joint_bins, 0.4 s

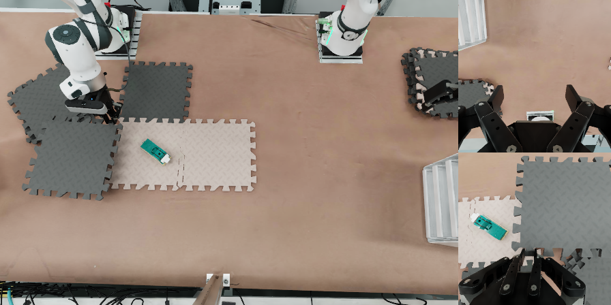R joints 17 -3 -5 -158 -27 170 42, 435 -413 116, 27 -2 -96, -7 -100 0, 26. L joints -12 -1 15 -97 -1 95 6, 549 547 442, -3 -1 -100, -4 -100 1, 88. Camera 872 45 1041, -32 -2 -95, -2 100 -1

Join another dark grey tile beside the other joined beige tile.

127 142 152 146 174 128 49 0 128 128 128 128 128 128 128 255
